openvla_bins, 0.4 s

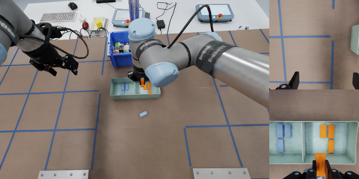R 39 -37 613, 5 42 91, 100 -3 -4, 18. L -291 -66 513, 6 42 91, 100 -3 -5, 89. Camera 696, -5 -42 -91

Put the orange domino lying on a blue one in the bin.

142 162 197 128 128 128 0 128 128 128 128 128 128 254
